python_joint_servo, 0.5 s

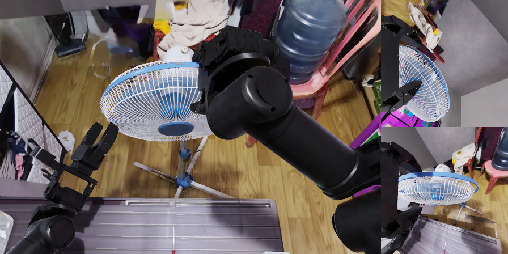R joints -81 -19 58 -89 -161 -58 -78, 615 -25 395, 43 34 -83, -89 4 -45, 94. L joints 150 142 128 -74 93 -26 -21, 642 206 217, 89 -41 20, -43 -62 65, 94. Camera 163 -8 902, 56 -2 -83, 0 -100 2
right.servo_j([-1.419, -0.325, 1.020, -1.561, -2.816, -1.007, -1.364])
right.gripper.move(0.094)
left.servo_j([2.623, 2.477, 2.241, -1.291, 1.624, -0.447, -0.368])
left.gripper.move(0.094)

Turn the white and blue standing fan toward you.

right.servo_j([-1.438, -0.295, 1.058, -1.564, -2.840, -1.087, -1.347])
left.servo_j([2.586, 2.496, 2.263, -1.219, 1.694, -0.369, -0.451])
